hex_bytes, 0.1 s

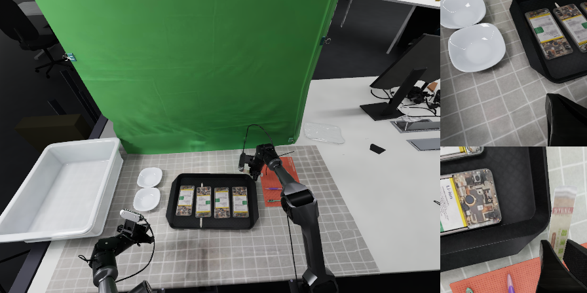R 135 868 590, -14 97 18, 18 -15 97, 18. L -318 813 301, 22 75 62, 95 -1 -32, 0. Camera 943, -2 75 66, 100 3 0

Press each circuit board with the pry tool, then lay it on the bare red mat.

69D82A81581C791789FFF800800800800800800FFF
